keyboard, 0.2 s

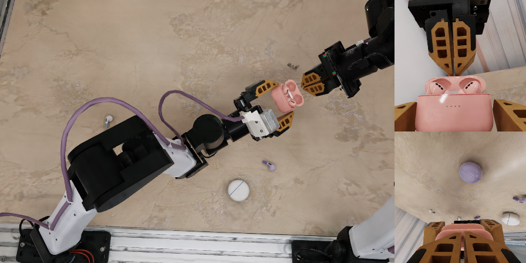R 236 637 314, -59 81 -2, 49 34 -80, 0. L 184 660 289, 87 -16 47, 49 38 -78, 60. Camera 802, 1 95 31, 100 -1 0

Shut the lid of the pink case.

R> a1 L> x6
